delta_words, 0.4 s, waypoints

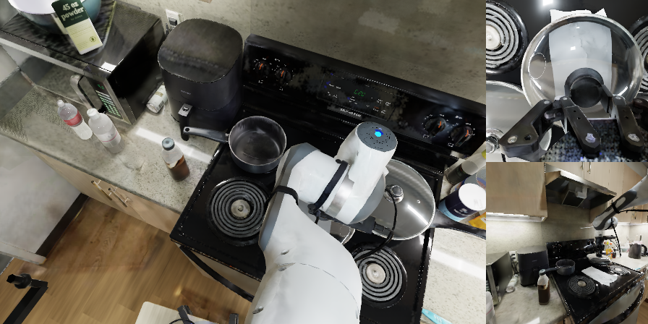R 219 793 277, -2 100 -3, -94 -1 33, 43. Camera 979, 0 89 46, 100 0 0

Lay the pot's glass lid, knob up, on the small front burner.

R right 122 down 11 near 126 tipaway 2 cw 2 tipright 1 close 41
